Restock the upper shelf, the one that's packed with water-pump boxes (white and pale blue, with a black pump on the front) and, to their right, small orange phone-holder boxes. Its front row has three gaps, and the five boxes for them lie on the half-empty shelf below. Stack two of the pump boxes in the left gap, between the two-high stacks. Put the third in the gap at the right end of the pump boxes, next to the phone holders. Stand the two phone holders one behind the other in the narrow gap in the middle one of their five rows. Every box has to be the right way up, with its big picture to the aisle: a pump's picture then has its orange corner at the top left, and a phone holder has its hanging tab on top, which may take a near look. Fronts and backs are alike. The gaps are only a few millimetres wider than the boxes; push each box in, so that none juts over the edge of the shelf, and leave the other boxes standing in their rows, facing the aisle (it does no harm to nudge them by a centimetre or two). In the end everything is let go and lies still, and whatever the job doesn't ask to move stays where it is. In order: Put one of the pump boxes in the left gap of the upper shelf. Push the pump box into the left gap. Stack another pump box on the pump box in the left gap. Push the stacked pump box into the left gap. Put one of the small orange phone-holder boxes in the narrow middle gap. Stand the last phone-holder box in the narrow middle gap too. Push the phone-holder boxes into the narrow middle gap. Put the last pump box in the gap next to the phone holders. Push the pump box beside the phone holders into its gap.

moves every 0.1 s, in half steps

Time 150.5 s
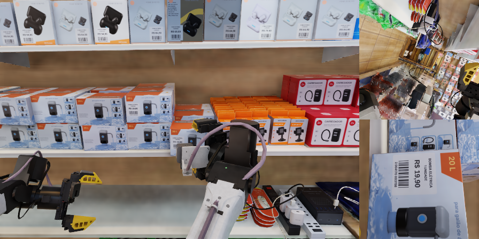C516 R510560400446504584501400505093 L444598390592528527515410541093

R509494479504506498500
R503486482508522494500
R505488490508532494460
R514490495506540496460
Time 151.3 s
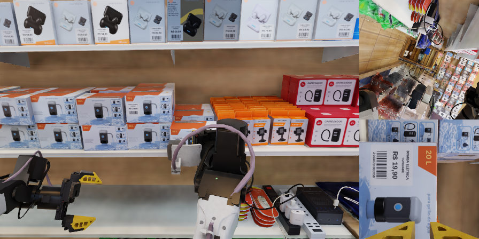C516 R510555397466498594497400497007 L444598390592528527515410541093

R509500552496510502500
R503504554496506502500
R496504546496502500500
R494504542
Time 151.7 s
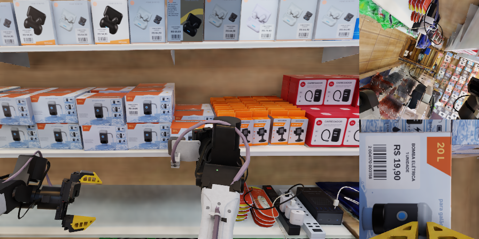C516 R510556406468500595498400499005 L444598390592528527515410541093

R492508544496500500500
R490514545494498500500
R492510530
R495502516
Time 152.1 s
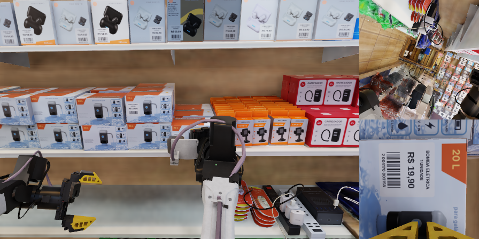C516 R510559412468502595498400502005 L444598390592528527515410541093

R496494504
R496492500
R494492500
R494492500
R496492500
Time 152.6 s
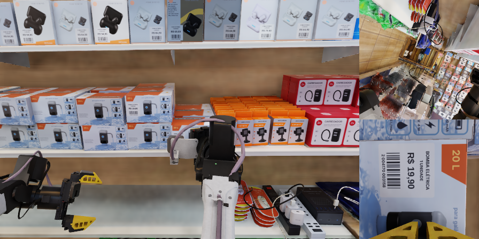C516 R510558412468502595498400502005 L444598390592528527515410541093

R496496500
R496498498
hold
hold
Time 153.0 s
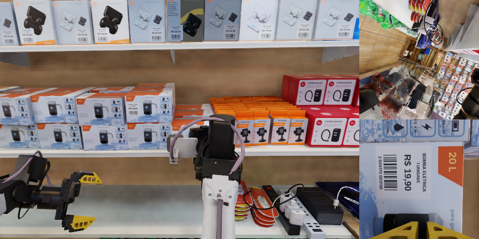C516 R509558412468502595498400501005 L444598390592528527515410541093

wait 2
R500510468496500506500
R501520438493500512500
R516516433490512533540
R533510442489526553540
